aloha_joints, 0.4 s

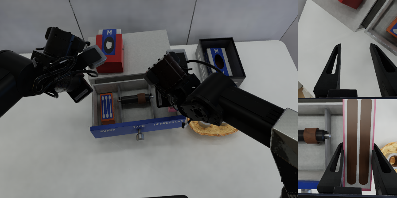R joints 44 111 -95 44 -21 33, 338 -88 173, 60 4 -80, 8 -100 1, 36. L joints -28 111 -101 49 9 30, 382 160 178, 52 -8 -85, -72 -58 -38, 43. Camera 43 -8 686, 47 -2 -88, -5 -100 0
[-0.494, 1.943, -1.761, 0.855, 0.165, 0.522, 0.44, 0.764, 1.940, -1.659, 0.772, -0.371, 0.582, 0.37]

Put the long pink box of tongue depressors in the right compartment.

[-0.478, 1.937, -1.747, 0.835, 0.143, 0.574, 0.43, 0.794, 1.958, -1.693, 0.784, -0.383, 0.603, 0.25]
